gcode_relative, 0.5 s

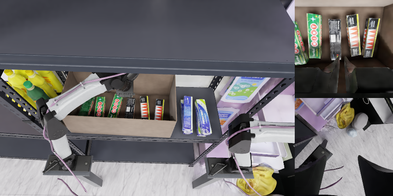R -2 -593 269, 28 -48 -83, -71 -69 16, 69. L 276 103 219, 49 -13 -86, -6 -99 12, 10. Camera -199 16 948, 53 0 -85, 1 -100 1

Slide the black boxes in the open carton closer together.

T1 G91 G1 X-4.7 Y77.7 Z30.1 A-15.4 B-10.0 C-26.8 S68.0
T2 G91 G1 X-3.1 Y-60.7 Z-107.0 A-2.1 B3.4 C-0.2 S0.3
